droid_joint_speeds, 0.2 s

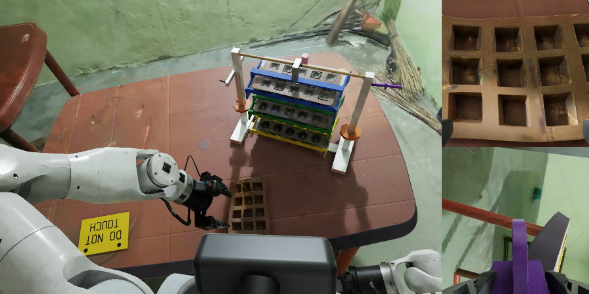R joints 75 24 -128 -99 -107 -32 -51, 151 -112 -5, -10 94 -32, -21 30 93, 32. L joints -27 -37 65 -114 -58 3 -24, 315 118 57, 0 -57 -82, -100 0 0, 82. Camera -4 -11 851, 54 17 -82, 9 -99 -14

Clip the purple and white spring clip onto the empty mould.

[0.30, 0.75, -0.69, 0.29, 0.13, -0.03, -0.19, 1.00, 0.00, 0.00, 0.00, 0.00, 0.00, 0.00, 0.00, 0.00]
